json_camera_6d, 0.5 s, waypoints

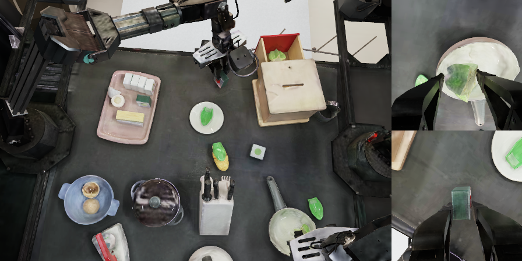R 75 -162 776, 15 57 81, -83 51 -21, 22. L 269 257 647, 1 29 96, -98 17 -4, 41. Camera 748, 2 -29 -96
{"right": {"position": [0.075, -0.162, 0.776], "rotation": [0.534, 0.643, -0.549, -0.832, 0.514, -0.207], "gripper": 0.022}, "left": {"position": [0.269, 0.257, 0.647], "rotation": [0.178, 0.942, -0.283, -0.984, 0.172, -0.045], "gripper": 0.041}}

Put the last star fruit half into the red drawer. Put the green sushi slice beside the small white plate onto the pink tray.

{"right": {"position": [-0.040, -0.127, 0.700], "rotation": [0.748, 0.451, -0.486, -0.615, 0.747, -0.253], "gripper": 0.000}, "left": {"position": [0.262, 0.120, 0.576], "rotation": [0.170, 0.942, -0.290, -0.985, 0.162, -0.053], "gripper": 0.013}}
